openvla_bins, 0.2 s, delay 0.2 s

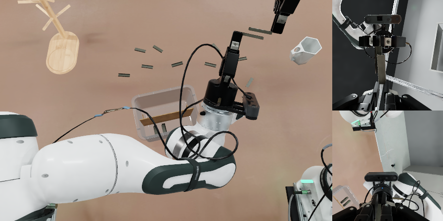R 247 -185 595, -17 91 38, -17 35 -92, 11. L 164 -171 625, 18 -90 -38, 18 -35 92, 13. Camera 1037, -1 -36 -93

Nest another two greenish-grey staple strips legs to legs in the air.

127 132 129 131 132 129 0 128 128 128 128 128 128 0
